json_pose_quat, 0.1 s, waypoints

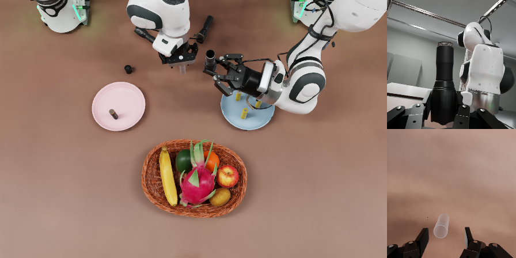R 254 -36 70, 1 -1 -100, 19 -98 1, 57. L 386 67 274, -22 -91 35, -94 30 16, 37. Camera 856 33 1050, -33 -2 -94, 0 100 -2
{"right": {"position": [0.254, -0.036, 0.070], "rotation": [0.004, 0.995, 0.095, 0.004], "gripper": 0.057}, "left": {"position": [0.386, 0.067, 0.274], "rotation": [0.690, 0.389, -0.415, 0.448], "gripper": 0.037}}

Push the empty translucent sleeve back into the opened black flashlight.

{"right": {"position": [0.254, -0.028, 0.054], "rotation": [-0.001, 0.996, 0.090, 0.000]}, "left": {"position": [0.386, 0.068, 0.273], "rotation": [0.689, 0.388, -0.416, 0.449], "gripper": 0.000}}
